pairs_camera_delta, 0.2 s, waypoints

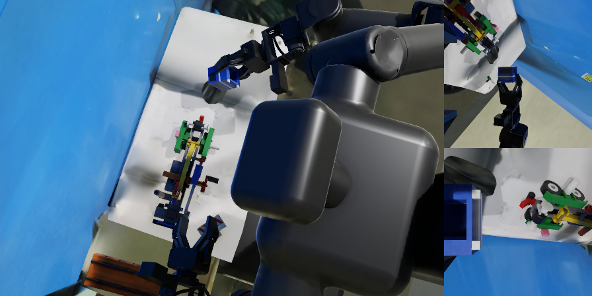R 11 -211 1094, -80 32 51, -58 -20 -79, 64. L -57 167 922, 17 -89 43, 82 -12 -56, 75. Camera 1150, 0 -19 -98

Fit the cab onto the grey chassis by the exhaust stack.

R: position x=-11 y=+104 z=-37 rotation rx=+4.1 ry=-25.1 rz=-15.7 grip=-41 | L: position x=+24 y=-17 z=+44 rotation rx=+6.9 ry=+23.7 rz=-16.2 grip=+2
